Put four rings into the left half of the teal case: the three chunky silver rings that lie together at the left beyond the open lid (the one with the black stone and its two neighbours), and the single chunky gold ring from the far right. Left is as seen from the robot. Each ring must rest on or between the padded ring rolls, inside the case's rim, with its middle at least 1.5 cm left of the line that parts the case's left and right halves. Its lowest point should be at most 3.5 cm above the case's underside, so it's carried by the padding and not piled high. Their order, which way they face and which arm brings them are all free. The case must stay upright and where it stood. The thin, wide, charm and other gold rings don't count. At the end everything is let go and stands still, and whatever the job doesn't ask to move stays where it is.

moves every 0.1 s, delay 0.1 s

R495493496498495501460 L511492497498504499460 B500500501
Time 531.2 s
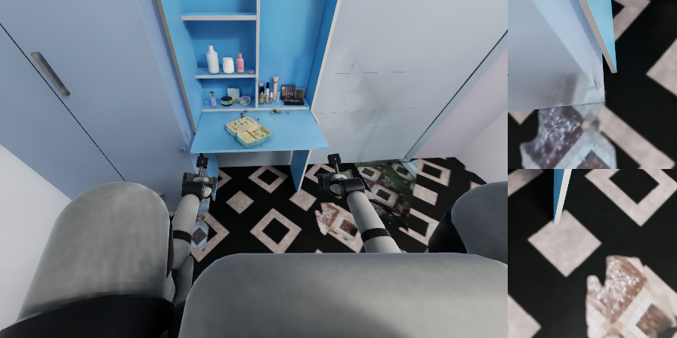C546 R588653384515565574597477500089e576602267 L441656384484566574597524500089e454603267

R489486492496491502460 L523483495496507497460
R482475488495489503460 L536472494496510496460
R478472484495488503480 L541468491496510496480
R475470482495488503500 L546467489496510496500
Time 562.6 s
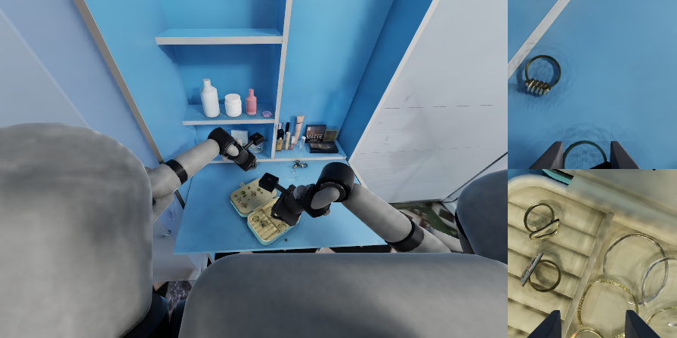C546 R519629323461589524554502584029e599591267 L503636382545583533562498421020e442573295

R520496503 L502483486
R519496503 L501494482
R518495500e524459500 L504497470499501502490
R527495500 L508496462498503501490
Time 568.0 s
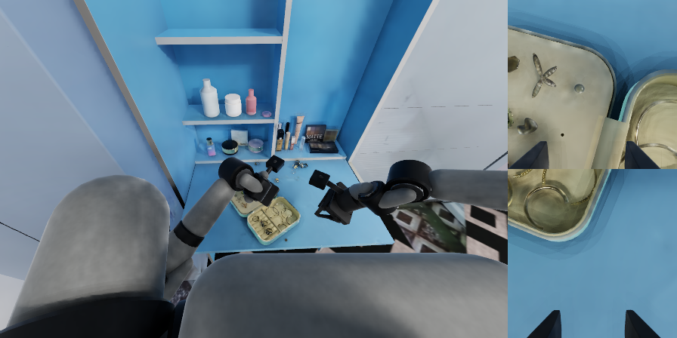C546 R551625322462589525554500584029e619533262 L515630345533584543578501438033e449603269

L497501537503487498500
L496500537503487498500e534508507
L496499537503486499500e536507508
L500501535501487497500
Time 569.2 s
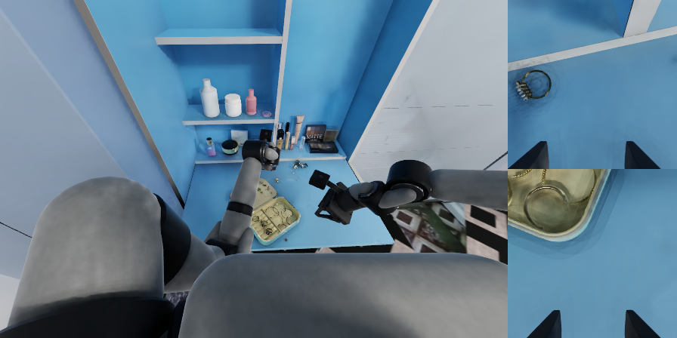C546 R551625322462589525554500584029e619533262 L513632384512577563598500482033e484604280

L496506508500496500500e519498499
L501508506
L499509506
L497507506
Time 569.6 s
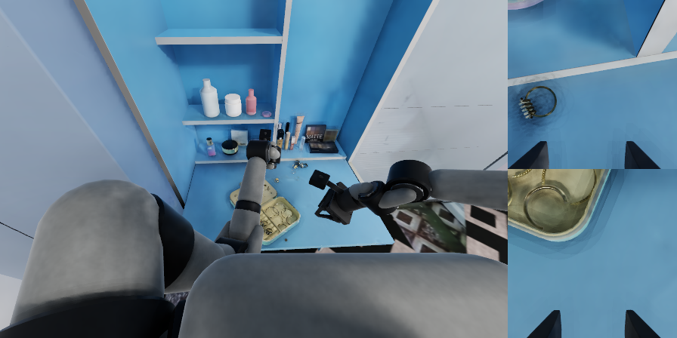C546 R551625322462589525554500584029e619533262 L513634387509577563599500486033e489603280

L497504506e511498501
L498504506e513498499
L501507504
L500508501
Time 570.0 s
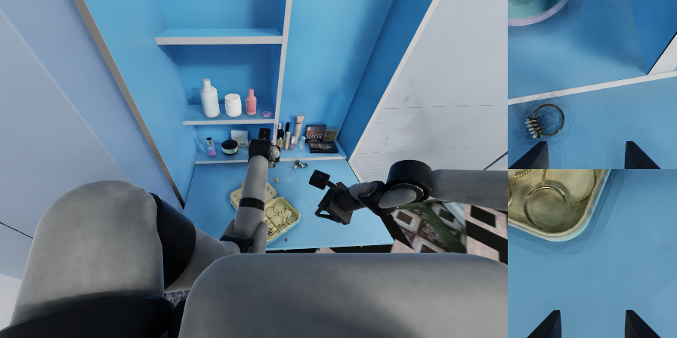C546 R551625322462589525554500584029e619533262 L513634390508576564599500486033e492602281

L497506499
L497503500
L497503500
L497503499
L497503499
L498503499
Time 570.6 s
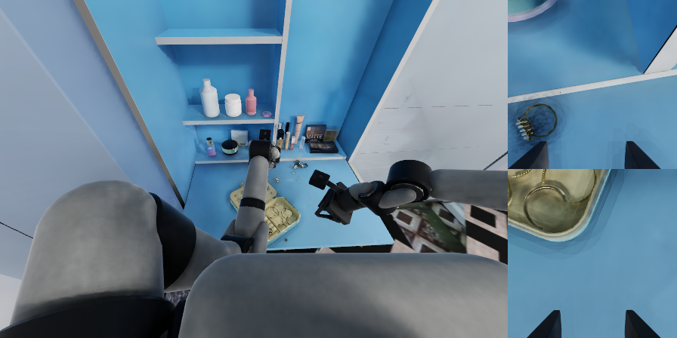C546 R551625322462589525554500584029e619533262 L513636390509577564599500487033e492602281

L498502500
hold
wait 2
L500507504
L499513509
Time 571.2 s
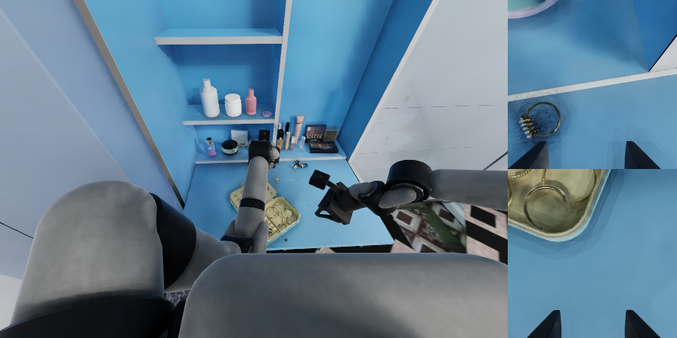C546 R551625322462589525554500584029e619533262 L512637390509577564599499487033e492602281

L498514510
L499507512500500501500
L501503510e509493506
L501500508e509495504
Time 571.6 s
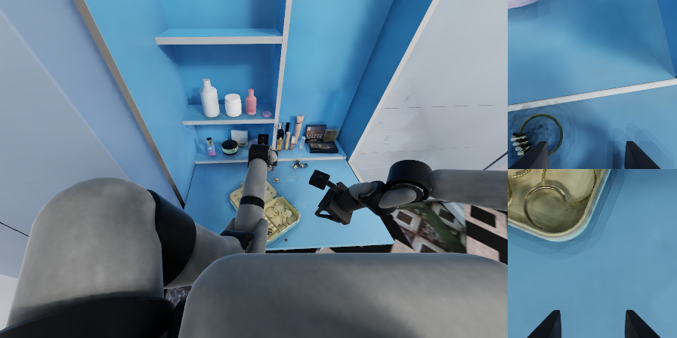C546 R551625322462589525554500584029e619533262 L511643393508578562599500488033e493600284

L504499505
L501502503
L500503502
L500503502
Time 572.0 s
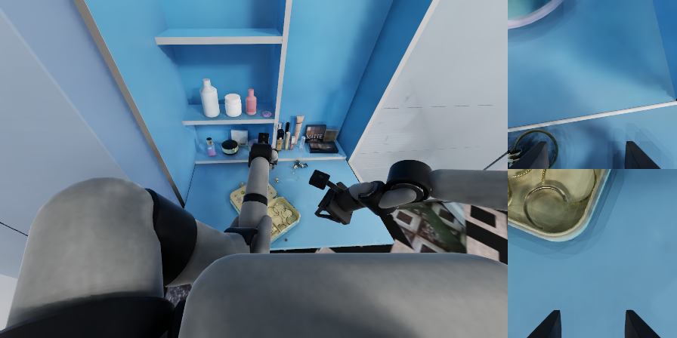C546 R551625322462589525554500584029e619533262 L512643395508577563599500487033e495599285

L499502500
L498502499
L496502496
L496502494
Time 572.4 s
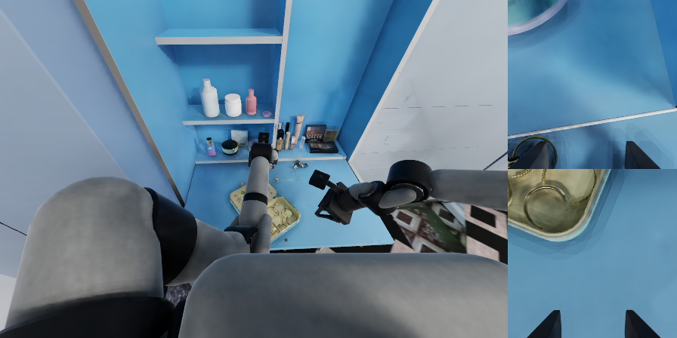C546 R551625322462589525554500584029e619533262 L512643396508577563599500487033e495599285

L495502492
L495502491
L495502492
L495502492
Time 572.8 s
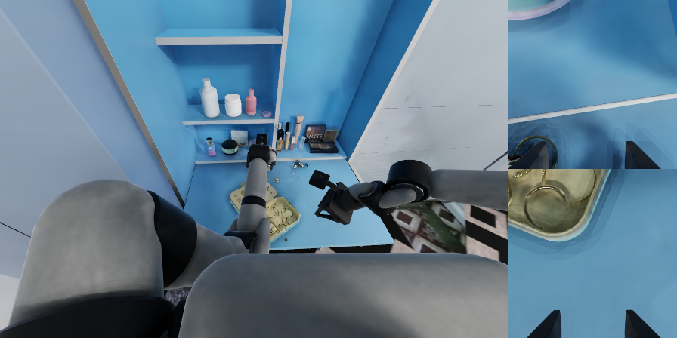C546 R551625322462589525554500584029e619533262 L510643394508577563599500488033e494600283

L495502492
L496502492e501505492
L498502494e502503494
L500503496
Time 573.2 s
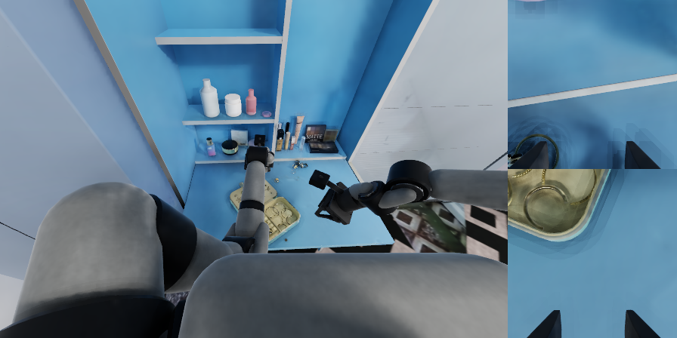C546 R551625322462589525554500584029e619533262 L508643392508577564599500488033e494602281

L502502497
L502502497
L502502497
L501502497
L501502498
L501502498
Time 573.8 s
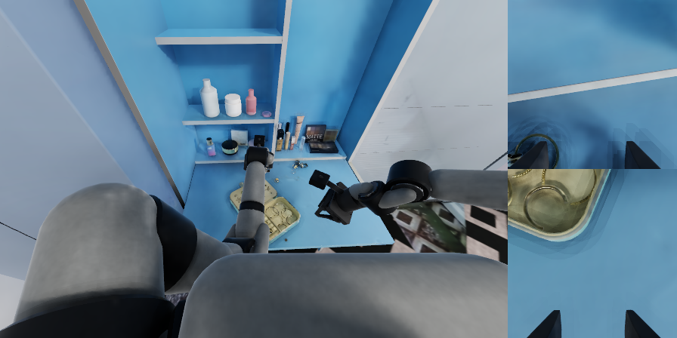C546 R551625322462589525554500584029e619533262 L508643391508577563599500488033e493603280

L501502499
L501502499
L500502499
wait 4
L498493493500502500500
L496485487500505500500
L492484491502512500500
L490485499503518500500
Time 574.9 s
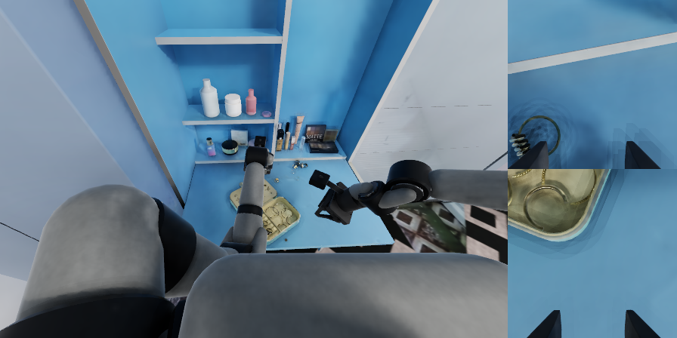C546 R551625322462589525554500584029e619533262 L509642387513578561598498481033e490604278

L488486502504520501500
L489482504505520501500
L490483505505521501500
L490484506505521501500
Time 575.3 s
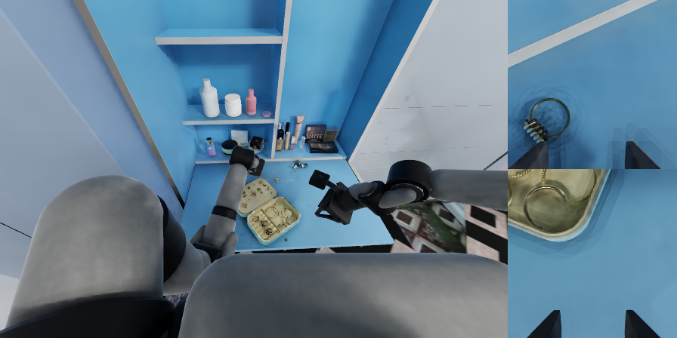C546 R551625322462589525554500584029e619533262 L506641384531578555589496455033e472605278

L490485507504521501500
L492485506504521501500
L491487506504520501500
L490490505504520501500
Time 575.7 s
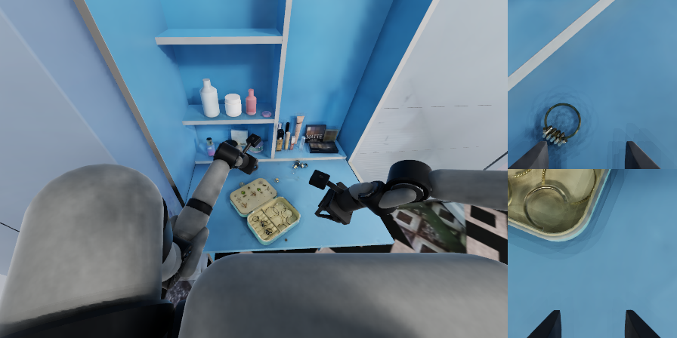C546 R551625322462589525554500584029e619533262 L503638385547576546572497431033e457600281

L491493507503512501500
L493494509502504501500
L497494510
L497493510503501500500
